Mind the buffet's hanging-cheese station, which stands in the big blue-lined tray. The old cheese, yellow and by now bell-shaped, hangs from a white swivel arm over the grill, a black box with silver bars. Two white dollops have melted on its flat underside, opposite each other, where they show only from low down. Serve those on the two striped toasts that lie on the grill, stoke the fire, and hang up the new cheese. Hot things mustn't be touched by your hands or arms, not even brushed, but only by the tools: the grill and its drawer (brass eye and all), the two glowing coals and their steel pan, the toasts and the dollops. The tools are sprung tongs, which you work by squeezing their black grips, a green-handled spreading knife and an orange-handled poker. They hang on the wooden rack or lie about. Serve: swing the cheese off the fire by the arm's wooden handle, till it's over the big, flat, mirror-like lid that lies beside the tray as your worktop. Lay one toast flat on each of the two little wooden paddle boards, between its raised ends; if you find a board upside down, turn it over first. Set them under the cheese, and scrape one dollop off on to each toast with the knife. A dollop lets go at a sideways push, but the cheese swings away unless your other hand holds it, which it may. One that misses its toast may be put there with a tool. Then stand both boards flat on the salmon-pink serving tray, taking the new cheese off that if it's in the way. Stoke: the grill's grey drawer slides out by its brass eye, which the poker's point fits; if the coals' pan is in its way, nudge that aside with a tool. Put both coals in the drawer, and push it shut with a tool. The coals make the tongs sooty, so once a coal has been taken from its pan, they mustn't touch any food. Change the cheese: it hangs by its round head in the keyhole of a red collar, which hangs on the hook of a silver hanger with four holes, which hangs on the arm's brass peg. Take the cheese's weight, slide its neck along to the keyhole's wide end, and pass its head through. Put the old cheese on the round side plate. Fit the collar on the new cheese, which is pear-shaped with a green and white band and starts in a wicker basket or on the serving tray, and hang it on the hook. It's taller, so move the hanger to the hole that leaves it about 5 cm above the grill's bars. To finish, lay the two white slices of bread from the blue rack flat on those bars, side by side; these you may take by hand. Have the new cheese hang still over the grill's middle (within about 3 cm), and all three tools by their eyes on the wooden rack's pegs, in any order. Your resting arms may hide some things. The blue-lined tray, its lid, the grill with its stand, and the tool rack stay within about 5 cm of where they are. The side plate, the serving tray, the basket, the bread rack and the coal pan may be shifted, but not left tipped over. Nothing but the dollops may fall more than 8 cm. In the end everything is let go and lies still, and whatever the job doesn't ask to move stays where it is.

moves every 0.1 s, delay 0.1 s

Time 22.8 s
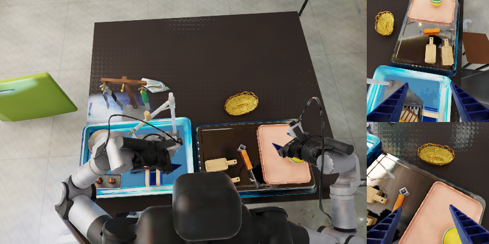C567 R598779347460571558583500556080e621743245 L490755321567572517524501403069e401740283

L480473498501498497500
L480473498501498497500
L479473499501498497500
L478473502501498497500e485483488
L478474505501498497500e485483488
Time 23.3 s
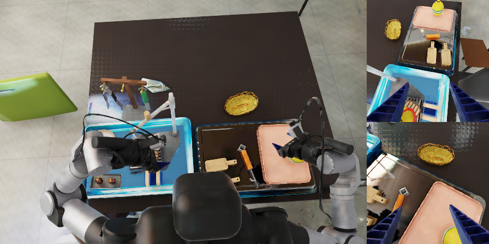C567 R598779347460571558583500556080e621743245 L480741320571568519526501403069e395735279

L478475510501497497500
L477476512501498496500
L477478516501498496500
L478480519501498497500e493485495
L479482522501498497500e494483497
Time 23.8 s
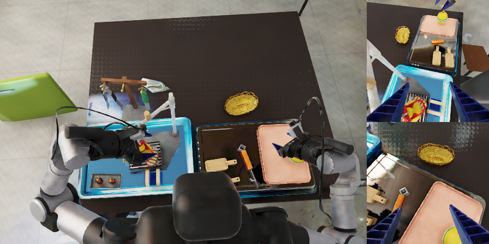C567 R598779347460571558583500556080e621743245 L469729326574563523529501404069e392729277

L480485525501498497500
L481488526500498497494
L482489526500498497495
L489493516e498488500
L491494514500499499495e497487499
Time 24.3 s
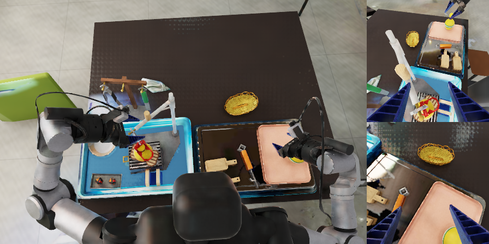C567 R598779347460571558583500556080e621743245 L461723338577559526531500405064e391723278

L489494516500499499495
L489494515
L493496510
L495497508500500499500
L495497508e498492498
